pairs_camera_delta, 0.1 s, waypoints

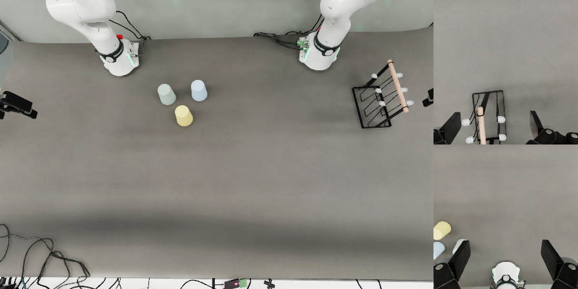R -533 -77 574, 3 29 96, -100 0 3, 88. L 674 -121 643, 0 33 95, -100 -5 1, 88. Camera 936, -4 -34 -94

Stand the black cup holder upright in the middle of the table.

L: position x=+32 y=-57 z=+86 rotation rx=-0.5 ry=+3.2 rz=-2.2
